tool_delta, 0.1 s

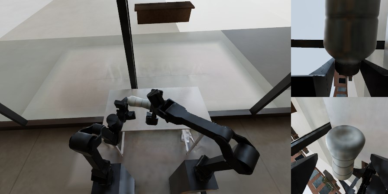R 4 599 424, -35 65 68, -19 66 -73, 86. L -138 623 478, 22 -9 97, 1 100 9, 34. Camera 845, -2 78 63, 100 3 0

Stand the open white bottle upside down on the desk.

R499499508501499500500 L500500500500500500490
